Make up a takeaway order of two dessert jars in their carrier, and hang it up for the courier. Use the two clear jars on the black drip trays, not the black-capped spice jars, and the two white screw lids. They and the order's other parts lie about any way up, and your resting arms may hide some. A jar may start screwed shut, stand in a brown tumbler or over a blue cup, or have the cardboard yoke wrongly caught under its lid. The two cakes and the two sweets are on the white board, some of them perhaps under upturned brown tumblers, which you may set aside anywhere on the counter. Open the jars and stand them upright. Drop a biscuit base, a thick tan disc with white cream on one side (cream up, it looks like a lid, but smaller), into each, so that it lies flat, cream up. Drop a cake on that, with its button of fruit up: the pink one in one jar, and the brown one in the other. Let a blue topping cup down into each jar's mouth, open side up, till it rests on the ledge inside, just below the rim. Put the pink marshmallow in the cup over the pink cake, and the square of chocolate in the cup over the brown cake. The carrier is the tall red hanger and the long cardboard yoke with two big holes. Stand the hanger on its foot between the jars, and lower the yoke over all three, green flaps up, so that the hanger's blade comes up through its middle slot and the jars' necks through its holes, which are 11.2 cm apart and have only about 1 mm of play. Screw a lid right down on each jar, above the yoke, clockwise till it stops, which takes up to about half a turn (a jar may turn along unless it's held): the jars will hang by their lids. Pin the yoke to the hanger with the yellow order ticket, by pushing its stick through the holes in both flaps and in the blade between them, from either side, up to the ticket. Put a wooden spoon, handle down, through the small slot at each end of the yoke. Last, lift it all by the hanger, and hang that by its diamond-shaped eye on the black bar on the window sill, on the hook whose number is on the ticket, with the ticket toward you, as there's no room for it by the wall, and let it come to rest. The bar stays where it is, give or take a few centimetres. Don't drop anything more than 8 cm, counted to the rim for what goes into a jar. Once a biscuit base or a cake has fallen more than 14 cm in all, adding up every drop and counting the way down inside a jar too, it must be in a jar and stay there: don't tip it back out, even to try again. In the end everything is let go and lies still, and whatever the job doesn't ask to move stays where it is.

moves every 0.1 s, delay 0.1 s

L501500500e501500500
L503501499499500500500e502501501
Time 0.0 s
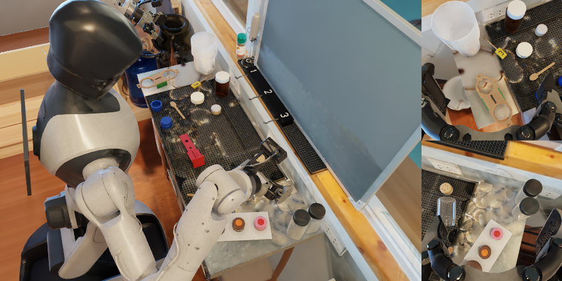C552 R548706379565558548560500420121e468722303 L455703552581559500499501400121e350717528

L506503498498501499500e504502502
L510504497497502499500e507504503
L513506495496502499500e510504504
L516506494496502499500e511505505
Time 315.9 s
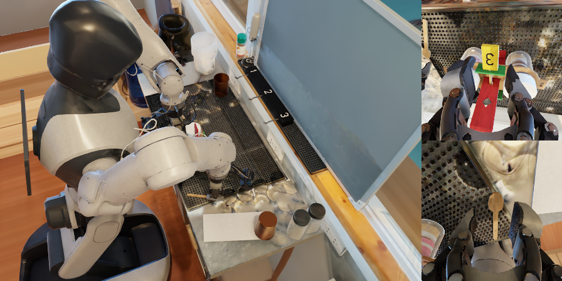C552 R506762396499600500487500401045e477641350 L471739441505598483469517593037e419630491

R498507498 L502490501
R498507499 L502494500
R499507499 L502498500
R499506499
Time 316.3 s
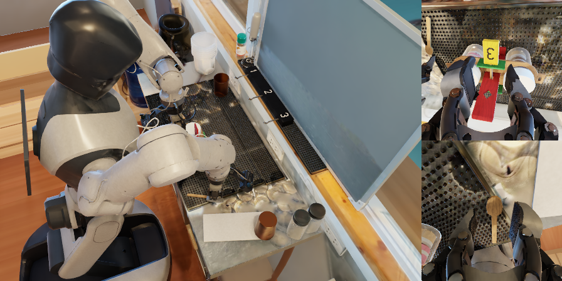C552 R506764396499600500487500401045e478642352 L471736441505598483469517593037e417629492

R499506499
R499506499
R499506499
R499504499500500500460
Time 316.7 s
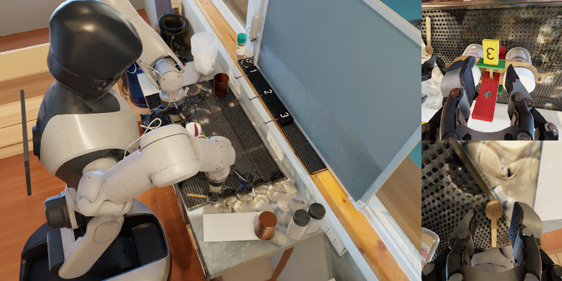C552 R506766396499600500487500401045e479643352 L471736441505598483469517594037e417629492

R499502499500500500460
R498502499500500501469
R499501499500500501480
R499501499500500501480
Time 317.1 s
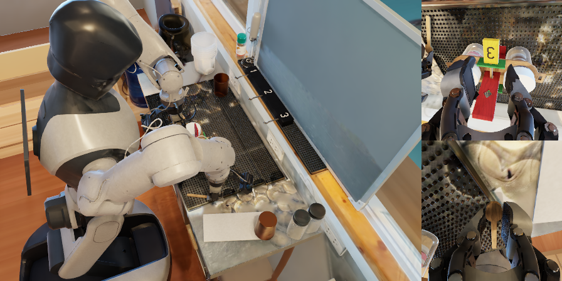C552 R506767396500600500487500401021e479643352 L472736441506598483469517594037e417629492

R498501499500500501480
R498501500
R498501500
R498501499
R498501499
R498501499
R498501500
R498501500
R498501500
R498501500
R498501500
R498485500 L502491495495495501500
R498469500 L505482490490489503500
R513465503502497494490 L507477488487486503505
R524470505503494489490 L507477488486486503505
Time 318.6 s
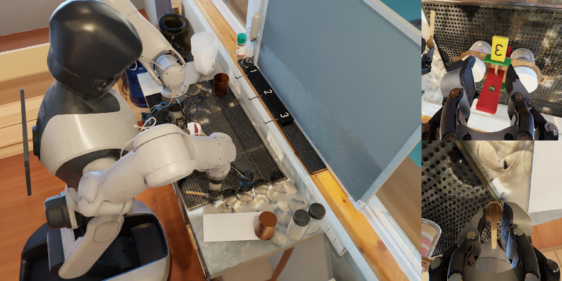C552 R506760396499600500488499401021e476640351 L473731438505597475459525588037e416629494

R530481505503491487490 L507477489487486503505
R533489505504490485490 L507477489487485503500
R536493504504491484490 L509478491487485503500
R535494504504490485490 L511479493488485502500
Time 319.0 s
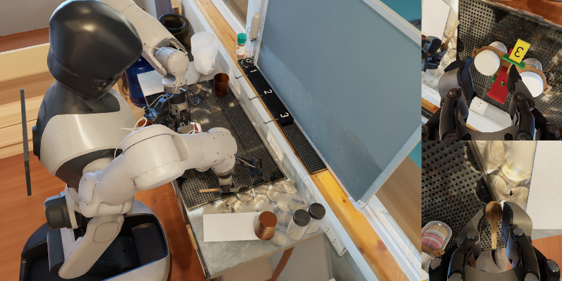C552 R519753398519598506501506400021e472638348 L475722433508590457441538571043e412630499

R535494505503490485490 L514482496489485502500
R536493504503491485490 L515484498489485502500
R533492506504490485490e507509485 L518487501489484501500
R531491507505489485490e507510483 L520488503489483501500
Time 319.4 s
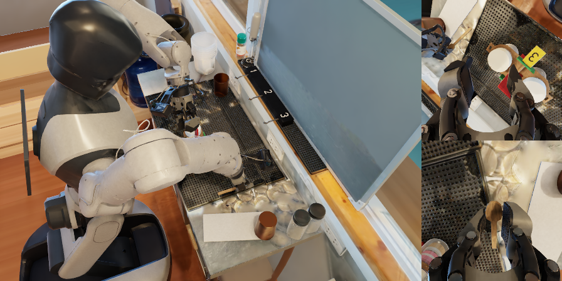C552 R533750400539591515519508402021e472639345 L481715431516582445426547549043e410630502

R525489512507489486490 L519489505489483502500
R522488512506489486490 L519490505489484501500
R518486514506488486490 L519490507490484501500
R516485514506488487490 L518491509490483502500
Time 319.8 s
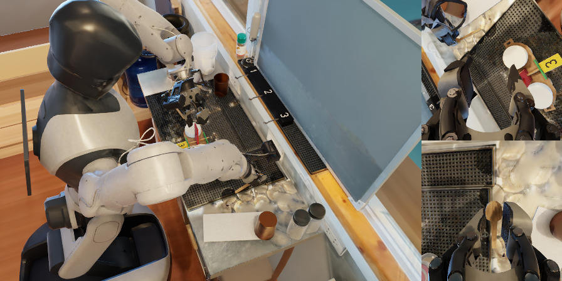C552 R543745405553579531538510408021e474642340 L490710432529573438417551521043e408631505

R514484514506488487490 L519491512491483502500
R514483514506488487490e504509487 L519492514491483502500
R510484514507488488490e505511485 L520492516491483501500
R507484515508488488490 L519493518491483501500e496506512
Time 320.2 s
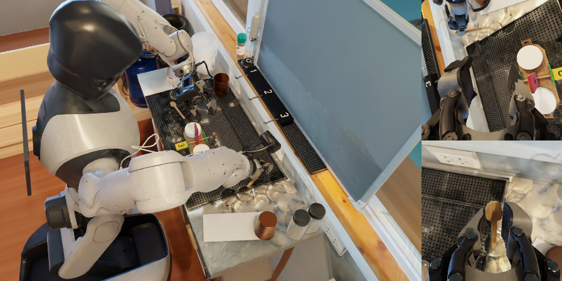C552 R549738412560565548556509418021e475644337 L498706437543565437414550493043e406631507

R503484514508487488490 L518494520491482502500e496506512
R499485514508486489490 L518495520491483502500
R495485513507486490490 L517496522492483502500
R492485513507486490490 L516497524492482503500
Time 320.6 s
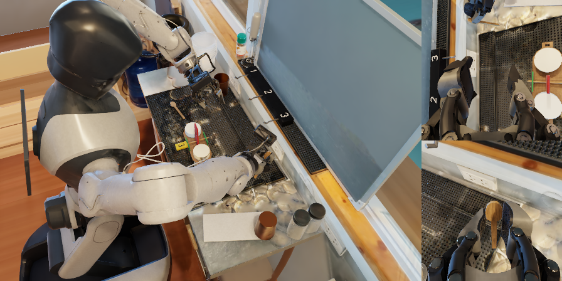C552 R549731418557548567574506433021e476647332 L507703445557558442418546465043e404633511

R489485512508486491490e503512484 L515497526492482503500
R486486510509486492490e503514483 L514497527492483502500e495506511
R482486508509485493490 L512499529492483502500e494507512
R479489506508484493490 L510501529492482503500
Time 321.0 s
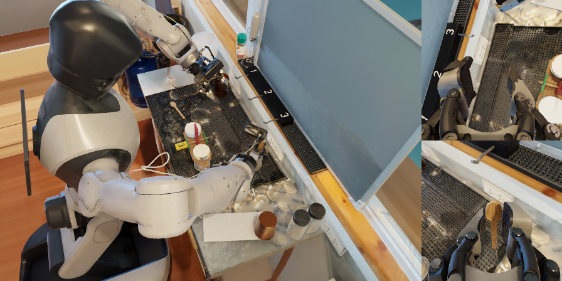C552 R542725424545533583587502452021e477651327 L513701456570554452430538440043e403634514

R475490504508484494490 L509503531492482503500
R472492502508484496490 L508502532493482503500
R470493500508484496490e501518481 L506503533493482504500
R469494498508484497490e501520480 L505503532493483503500e494508511
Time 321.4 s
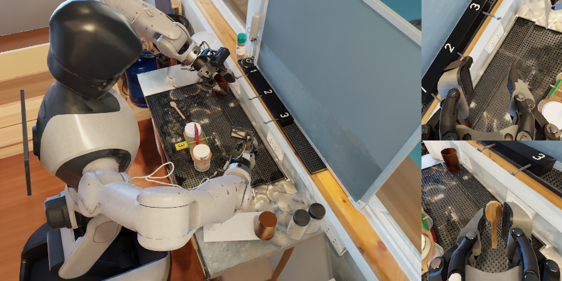C552 R531721426524520595597498475021e478655323 L518702470578553466447527420043e401636517

R468494496508484499490 L503505533492483503500e494509513
R467495493507484499490 L501507532492483504500
R468498489506485501490 L498509533493482505500
R469501487505486502490 L497509532492482504500
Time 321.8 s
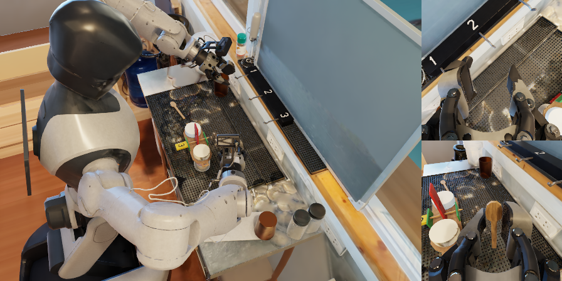C552 R516719423500510599600497500021e477662316 L519704484582554482469516406043e398639520

R470502486505487502490e496521482 L495509531492483504500
R469501486505487503490e496522482 L493510532492483505500
R470499486505487503490 L491510532493483505500e492510511
R469500486505486502490 L490511531493483504500e492512512
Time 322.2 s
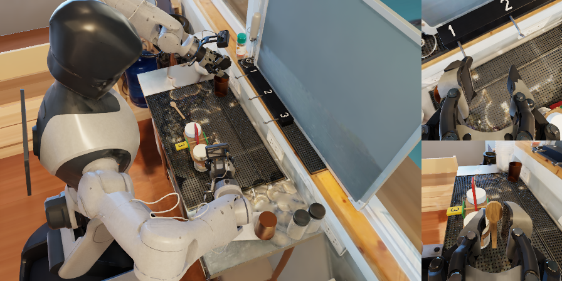C552 R502721417479505598598500521021e476668311 L517708498581558497494504400043e396641523

R483500492503492501490 L488513527491483505500
R497499498 L487514527491483506500
R501498500 L485514527492483505500
R500498500 L485513527492483505500
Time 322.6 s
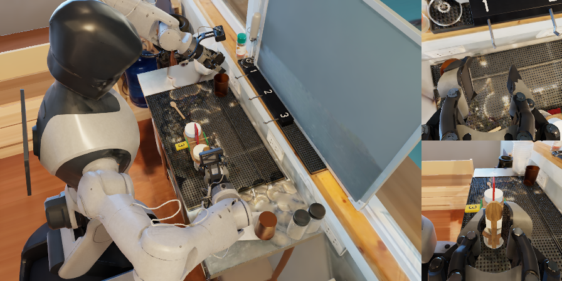C552 R496721415469502595595500531021e476671309 L513713510576564510519492402043e393645527

R500498500 L483514523492483505500
R500498500e502493506 L482513522492483505500
Re503491507 L480514520491484505500e492511509
L479515519491484505500e492510508
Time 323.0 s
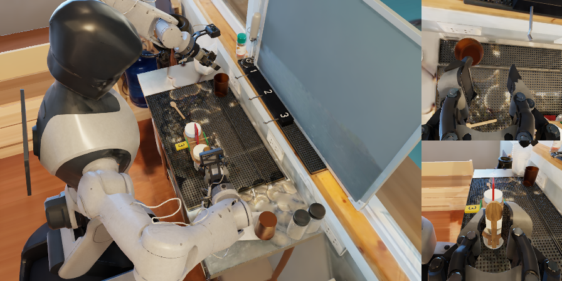C552 R497721414470501595595500530021e476670310 L505718520567571520544484412043e391648529

L478516516491484506500
R500498501 L477516515491484506500
R500498501 L478514513490484505500
L478514511490484505500e493498499
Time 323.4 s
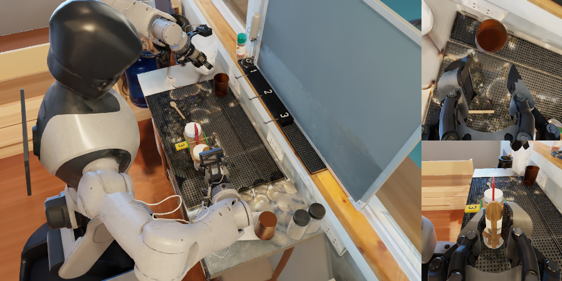C552 R496721415470501595595500530021e477669311 L496725527555580524565477427043e387651532

Re502493506 L478514509490484505500e494494496
Re503492507 L477512510491484505500
L477512507490485505500
L478512504490485505500e494496497
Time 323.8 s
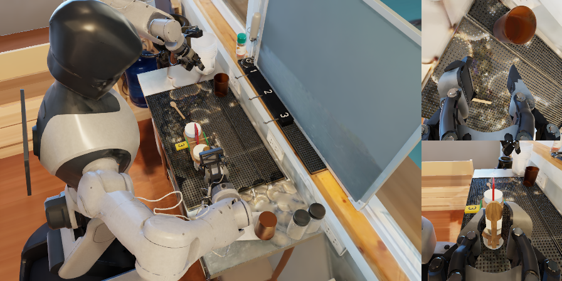C552 R496721415469501595595500531021e477667312 L487731530543587523581473448043e385652532

L478511502490484505500e496490493
L477510503490484505500
L477511501490485505500
L477511499489485505500e497488491
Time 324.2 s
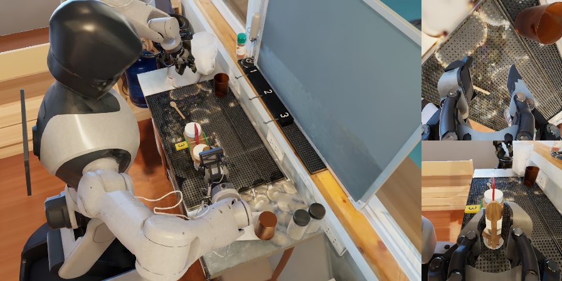C552 R496721415469501595595500531021e477667313 L478736531532593517592473473043e383651531

Re502494505 L478511497489485505500e500481486
Re502494506 L478511499490485506500
L481512496489485505500
L484512494489485504500e505484487
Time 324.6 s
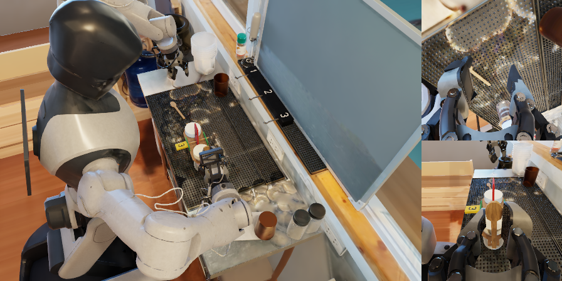C552 R496721415469501595595500531021e478666314 L469741529523597506597477498043e382647528

L487513491488485503500e509481485
L486514491489485504500
L487515489488485504500
L488516487488486504500
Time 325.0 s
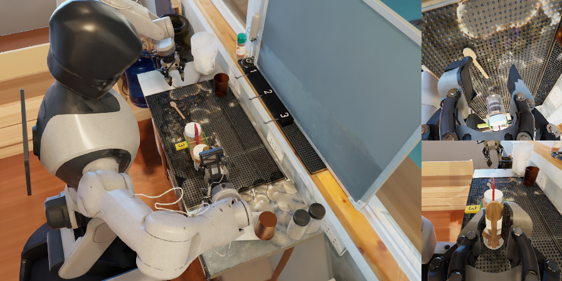C552 R496721415469501595595500531021e478665314 L464747524519598493596483523043e384642525

L492510493493492502500e508493494
Re502495505 L492509493494493502500e508492493
Re502495505 L491510492493491503500
L490511491492491503500
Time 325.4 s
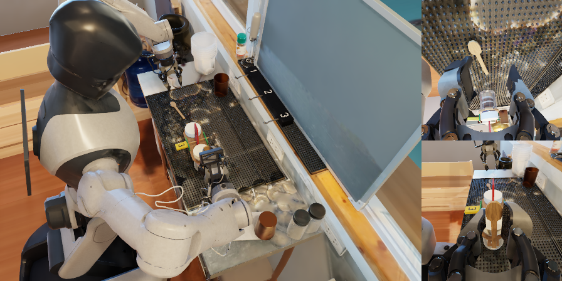C552 R496720415470501595595500530021e478665315 L462751521518597484592489538043e386641524

L494507495495495502500
L495506496496496501500
L496505495496495501500e506496496
L495505494496495502500e507494495
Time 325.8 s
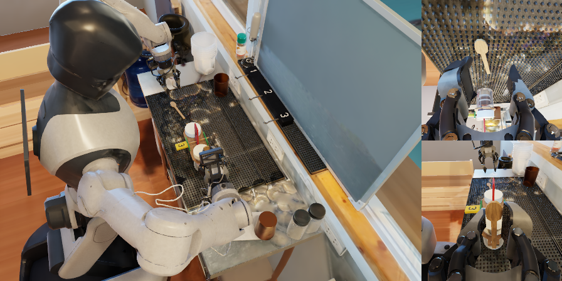C552 R496721415469501595595500531021e478664315 L460753518518596478588494546043e387642524

L494505496497497502500
L495505496497497501500
L496504496496496501500
L496504495496497501500e505497497
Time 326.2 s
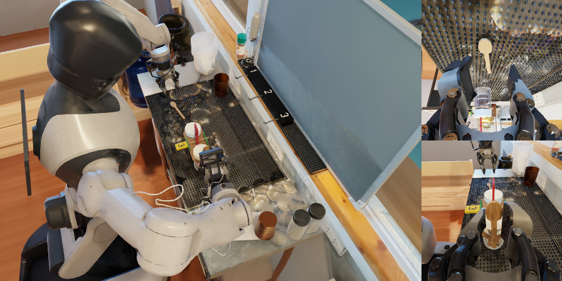C552 R496721415469501595595500531021e478664315 L459755517518595474586497551043e388641524

Re501496504 L496504496497497501500e506496496
Re501496505 L497502499
L498501499
L498501499
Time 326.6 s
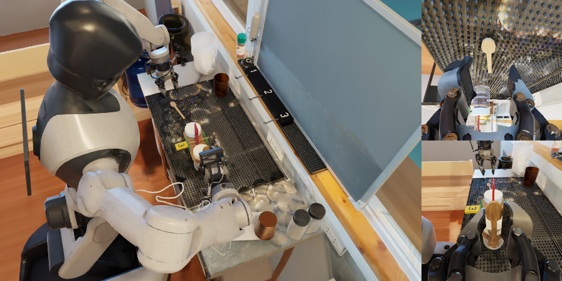C552 R496721415469501595595500531021e479663316 L458756516519594472584499554043e390640523

hold
hold
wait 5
R498501506500499501490
R496501511
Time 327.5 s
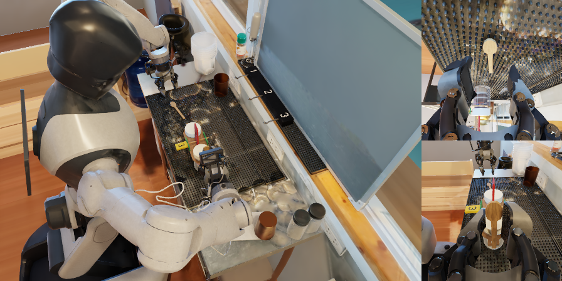C552 R496721415469501595595501531021e479663317 L457756516518594472584500554043e390640523

R495502512500498500490
R496503508
R499506503
R500508501
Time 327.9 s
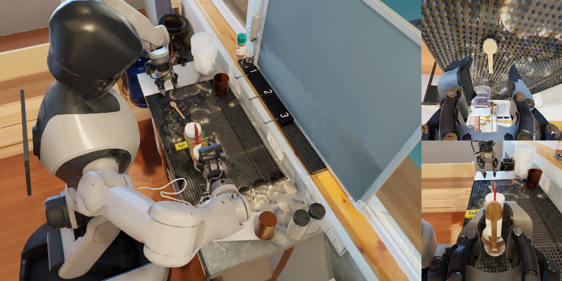C552 R495721419468500595595501532021e481664319 L457756516518594472584500554043e390640523

R500507500
R500506500
R500507500
R500507500
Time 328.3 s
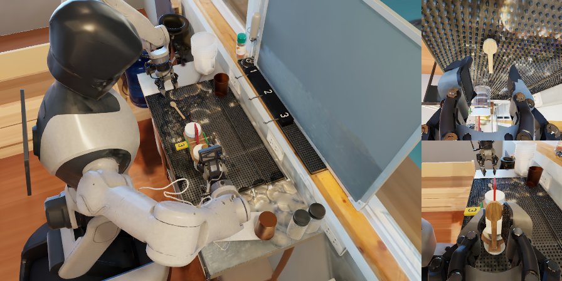C552 R495723419468500595595501532021e482665320 L457756516518594472584500554043e390640523

R500506500
R501503500
hold
hold
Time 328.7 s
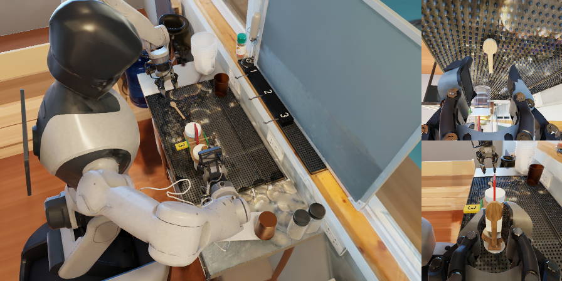C552 R495725419468501595595501532021e483666320 L457756516518594472584500554043e390640523

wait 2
R500510499
R500520499
R500516499
R500514500
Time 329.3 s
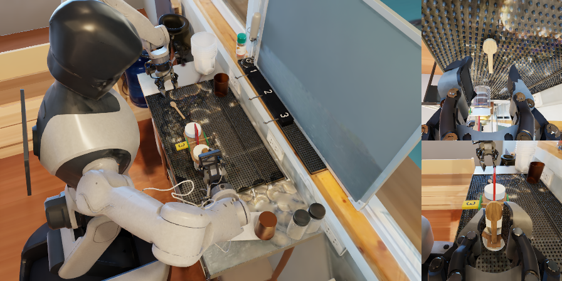C552 R495729419468501595595501532021e485668321 L457756516518594472584500554043e390640523

R500514500
R499515500
R500510500
R500508500
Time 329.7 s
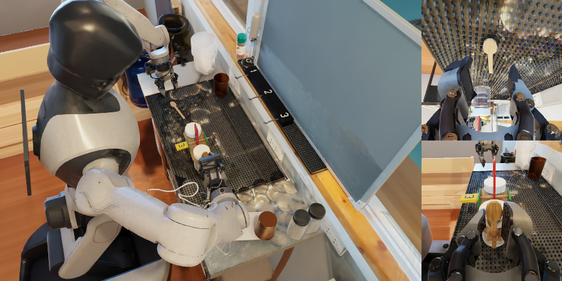C552 R495735419468500595595501532021e487672322 L457756516518594472584500554043e390640523

R500508500
R499508500e502508498
R500507500e501507498
R500507500
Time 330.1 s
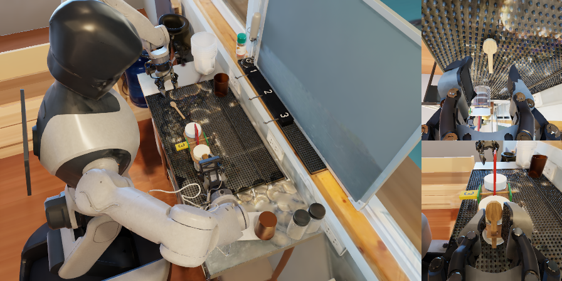C552 R495737419468500595595501532021e489674322 L457756516518594472584500554043e390640523

R500508500
R500508500
R500505500
R500502500499499500514
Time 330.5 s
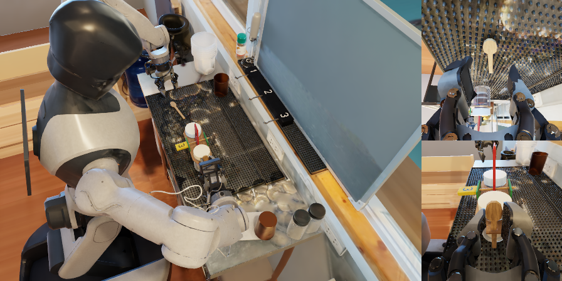C552 R495740419468500595595501532021e489676322 L457756516518594472584500554043e390640523

R500501500499499500514
R500501501500500500511
hold
hold
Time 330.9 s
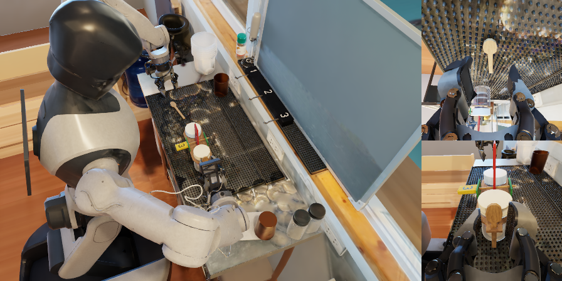C552 R495740419467501595595501533033e490676323 L457756516518594472584500554043e390640523

hold
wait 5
R502496492 L500511498
R504493485 L500520496
R506494487 L498518494
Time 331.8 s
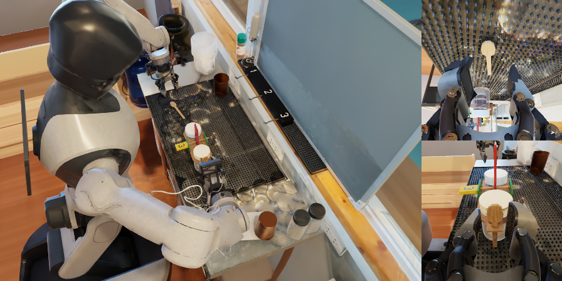C552 R495739417467501594594502533033e489676322 L458758516519594472584499554043e391641524

R506495488 L499512495
R505495487e490502485 L501509497
R506495488e489504484 L500509497
R506496490 L500507498
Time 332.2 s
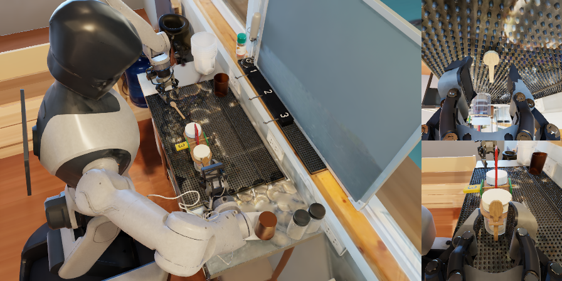C552 R497737412467500594594502533033e486675318 L458763514518594472584500554043e393644526

R504498493 L500505499
R502500496 L501505499
L501506499
L501506499
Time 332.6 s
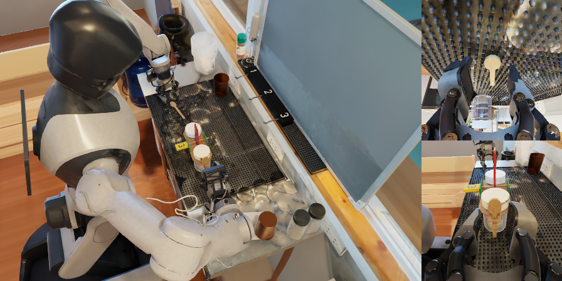C552 R498736410467500595595502533033e484676315 L458765513518594472584500554043e394645527

L501505500
L501505500
Re497504495 L502505500
Re498504495 L501504500500501500460
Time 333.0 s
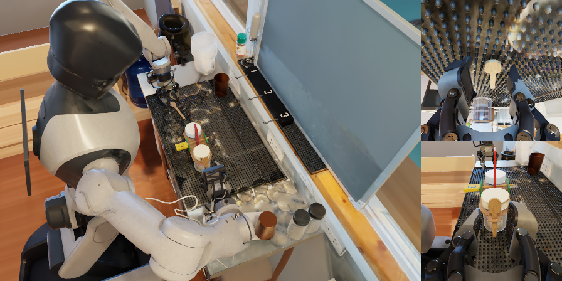C552 R498736410467500595595502533033e484676315 L458767513518594472584500554043e396646527

L501502501500501500460
R500502500 L501500500500500500470
R500502500 L501500500500500500481
L501500500500500500481
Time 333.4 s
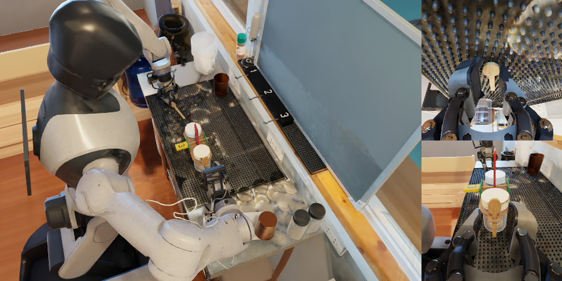C552 R498736410467500595595501533033e483676314 L458768513518594472584500554019e396646528

L501500500500500500481
hold
Le497503503
Le497503503
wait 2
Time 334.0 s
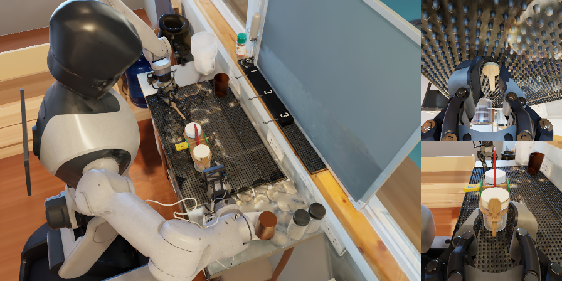C552 R498736410467501595595501533033e483676314 L458768513518594472584500554019e395646528

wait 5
R508495510495505499508 L500485500
R515491519491510498508 L499470500
R510488516495507498505 L501476501
R509488516494507498509 L503479510506503498490
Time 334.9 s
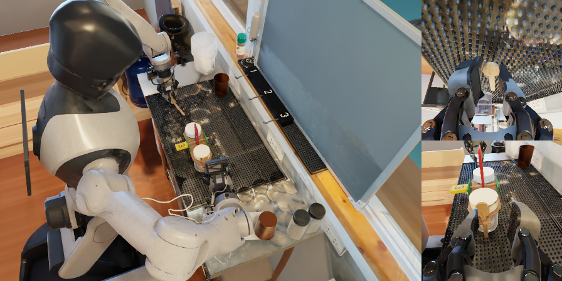C552 R502735414476508597597503524040e482672314 L458761513518594472585500553019e392643525

R515488520490511498508 L504475518510506498490
R510488516493507498505 L505479515508504498490
R507489515492508499509e490480504 L506486520511505497490
R511490517489513501509e486473507 L507488528515508497490
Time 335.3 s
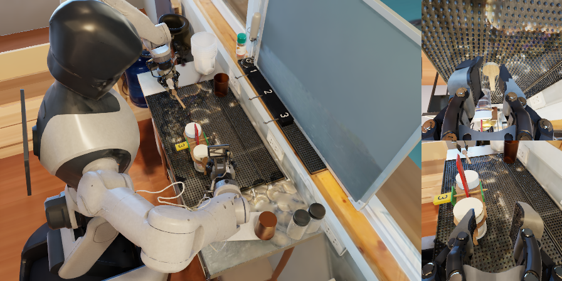C552 R507731421489520597599503510049e479663317 L460753519519596481588492547019e389639521

R505486516488513502506 L509486531517509496490
R500489512487513503500 L510485532517510495490
R495492508488513505500 L511485530516510495490
R492494505488512506500 L512486529516509496490e500493491
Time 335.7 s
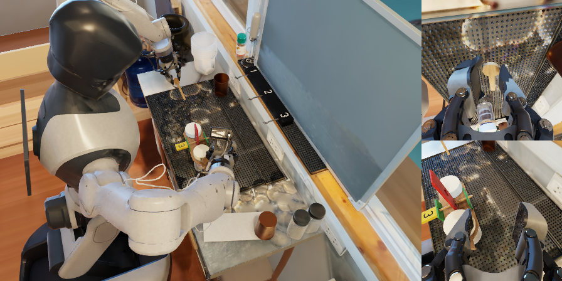C552 R510727427508536593599509488056e472651321 L463748532523597502593478531019e387636519

R491495503488512507500 L514486527516509495490e502493491
R492494503488512506500e475476511 L515485525516510495490
R491494503488512506500e476479511 L517486522515511494490
R491493503488513507500 L520486520515511494490
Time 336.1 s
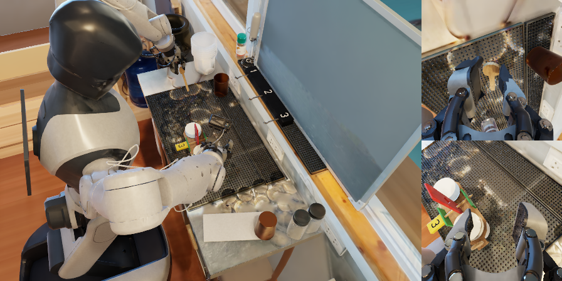C552 R508726428520553582593516467056e463641327 L469742543531593521593466510019e387635516

R491494503488513507500 L521485517515511494490
R492494503488512506500 L522485517515511493490
R492495503488512506500 L521486514514511493490
R493494503488512506500e486488517 L521486511513511494490
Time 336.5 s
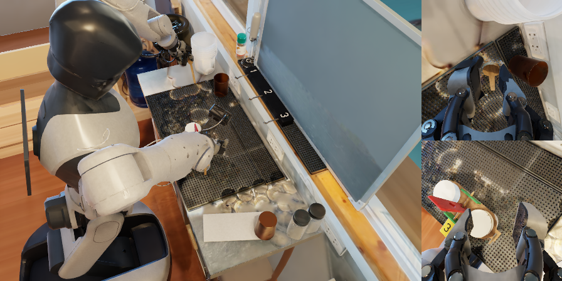C552 R505725429528569567582520445056e455633333 L479735551545582534589457486019e388634516

R493494504489512506500e488490517 L521485508513512494490
R493493505489513507500 L523483506513512493490
R493494503488513507500 L523482503513512493490
R494494504489512506500 L523482501513513493490
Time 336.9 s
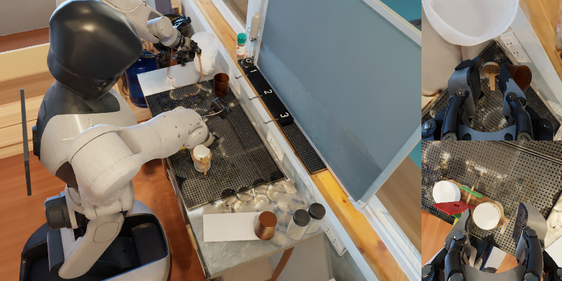C552 R502723429530583547566518427056e450629341 L489727554560569540580453462019e389634516

R495495504489513506500 L523481497512513493490
R495495503488513507500 L522481496511513493490
R494496503488513507500e500497528 L522480492511514493490e500503503
R494496504488513507500e502499528 L521481490511513492490
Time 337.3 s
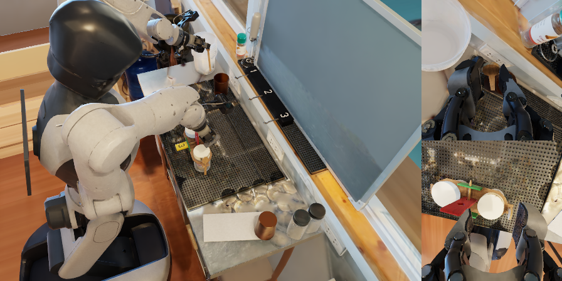C552 R499721430528592527549510413056e447626353 L498719553575555538565454439019e390634516

R492497505489513508500 L520481485510514492490
R494496504489513507500 L519483483510515493490
R497498503493507504500 L517482481510515493490
R500500503 L516483478509515493490
